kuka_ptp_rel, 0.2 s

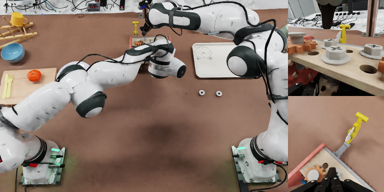R joints 31 44 8 -72 13 134 -13, 635 11 184, 10 38 -92, 68 -70 -21, 0. L joints -61 69 6 -54 62 104 -112, 603 5 83, 76 50 -43, 49 -86 -14, 32. Camera -188 -2 1049, 44 2 -90, -1 -100 -2

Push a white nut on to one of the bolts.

R: PTP_REL {A1 -0.02, A2 -0.02, A3 0.05, A4 -0.08, A5 -0.07, A6 -0.06, A7 0.04}
L: GRIP(0.0)
